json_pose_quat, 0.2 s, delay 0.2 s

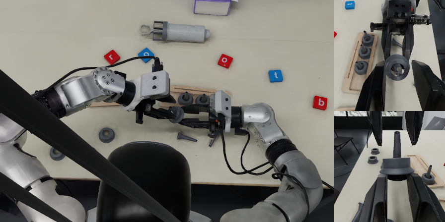R 288 -36 107, -1 100 -7, 100 1 2, 21. L 286 -15 148, 3 -80 -60, -100 -5 1, 29. Camera -77 -31 955, 40 3 -91, 7 -100 0
{"right": {"position": [0.288, -0.036, 0.107], "rotation": [0.480, -0.509, -0.526, -0.483], "gripper": 0.021}, "left": {"position": [0.286, -0.015, 0.148], "rotation": [0.310, 0.649, -0.617, 0.319], "gripper": 0.029}}

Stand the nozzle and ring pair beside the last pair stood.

{"right": {"gripper": 0.010}, "left": {"position": [0.287, -0.014, 0.145], "rotation": [0.305, 0.649, -0.619, 0.319], "gripper": 0.028}}
